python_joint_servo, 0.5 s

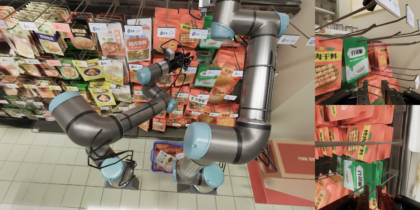R joints 86 -86 55 -106 -97 -274, 631 -205 1560, 71 -17 -68, 69 2 72, 15. L joints 49 -85 111 -201 -101 -179, 551 -115 1375, 61 -79 -8, -79 -61 0, 26. Camera -129 43 1941, 53 1 -85, 5 -100 2
right.servo_j([1.493, -1.503, 0.957, -1.841, -1.687, -4.787])
right.gripper.move(0.015)
left.servo_j([0.850, -1.480, 1.931, -3.512, -1.756, -3.124])
left.gripper.move(0.026)

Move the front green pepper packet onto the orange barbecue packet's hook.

right.servo_j([1.501, -1.374, 0.788, -1.705, -1.713, -4.784])
left.servo_j([0.849, -1.474, 1.928, -3.511, -1.756, -3.124])
